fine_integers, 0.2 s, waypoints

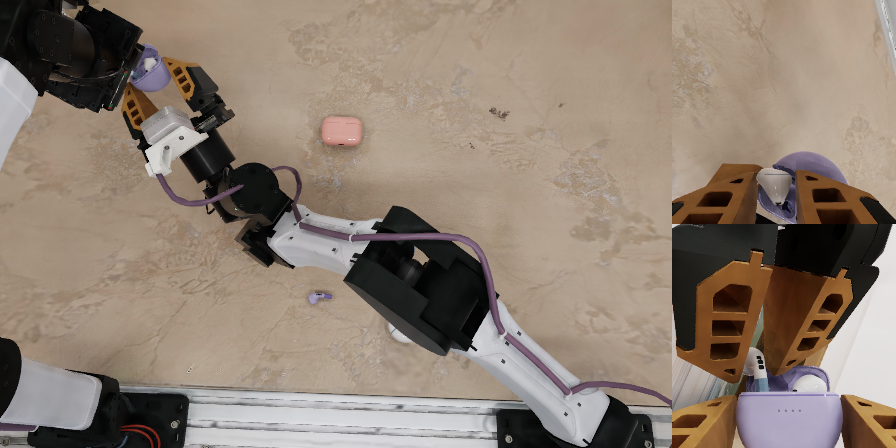R 388 242 208, 70 57 44, 42 -82 38, 49. L 384 272 228, 45 2 -90, 81 -44 39, 15. Camera 18 16 802, 31 0 -95, 4 -100 1
38838,24243,20778,-13207,-8325,-24900,4912,38439,27162,22809,24229,15115,5839,1482

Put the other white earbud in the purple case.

38839,24243,20778,-13207,-8325,-24900,4190,38490,27131,23575,23937,14972,6315,1134
